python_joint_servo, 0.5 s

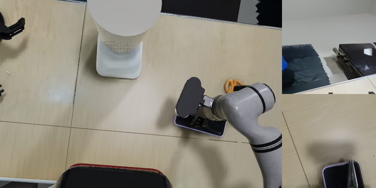R joints 12 108 -108 -100 -151 -98 139, 229 -237 43, 0 0 -100, 93 -36 0, 49. L joints 1 -123 58 93 125 65 -131, 418 310 154, 76 -25 -60, -28 -96 4, 66. Camera 161 10 848, 13 -9 -99, 8 -99 10
right.servo_j([0.218, 1.890, -1.878, -1.742, -2.635, -1.718, 2.419])
right.gripper.move(0.049)
left.servo_j([0.023, -2.141, 1.008, 1.631, 2.185, 1.140, -2.280])
left.gripper.move(0.066)

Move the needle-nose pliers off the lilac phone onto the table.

right.servo_j([0.215, 1.887, -1.904, -1.706, -2.635, -1.672, 2.422])
right.gripper.move(0.048)
